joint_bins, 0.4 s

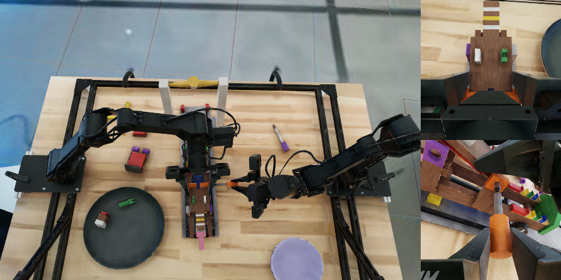R joints 19 86 23 34 27 -21, -41 -94 96, 18 88 -44, 87 7 50, 17. L joints 14 130 106 -69 46 -86, -72 18 108, -72 -5 -69, -8 100 1, 59. Camera -307 -1 1037, 40 -1 -92, 1 -100 2

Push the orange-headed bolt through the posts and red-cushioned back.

126 137 137 129 127 127 45 128 128 128 128 128 128 55
